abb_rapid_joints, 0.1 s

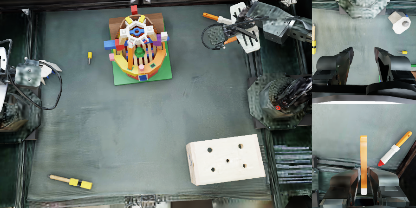R joints -46 -18 44 -16 62 -52, 212 -337 120, 21 -15 -97, 95 26 17, 11. L joints 0 -38 25 0 103 -2, 4 326 273, 1 0 -100, 100 1 1, 37. Camera -191 -26 901, 23 -2 -97, -5 -100 0
T_ROB_R: MoveAbsJ [-46.0,-17.9,43.6,-15.8,61.7,-52.3], vmax, fine, tool0;
T_ROB_R: g_MoveTo 10.9;
T_ROB_L: MoveAbsJ [-0.4,-38.2,25.3,0.3,102.8,-1.6], vmax, fine, tool0;
T_ROB_L: g_MoveTo 36.6;

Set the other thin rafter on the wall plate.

T_ROB_R: MoveAbsJ [-39.6,-23.8,46.0,-22.6,63.1,-53.4], vmax, fine, tool0;
T_ROB_R: g_MoveTo 0.0;
T_ROB_L: g_MoveTo 37.8;
